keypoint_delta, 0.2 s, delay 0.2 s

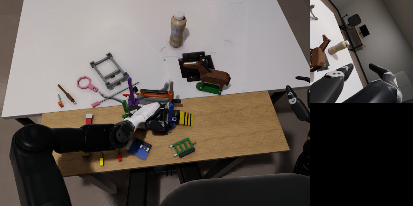R 380 556 339, -59 1 81, 36 -89 28, 27, tips -1 92 171, -1 139 179, -14 100 120, -32 100 120, -50 102 118. L 54 774 323, 85 51 -11, 14 -1 99, 26, tips -1 100 164, -4 143 174, 7 102 116, 26 106 115, 44 111 111. Camera 872, 0 90 45, 100 0 0

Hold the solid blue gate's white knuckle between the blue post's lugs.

R500500500498504499502496501t500500500i500500500r500500500 L498470501501500508499500495t500501500i500499500
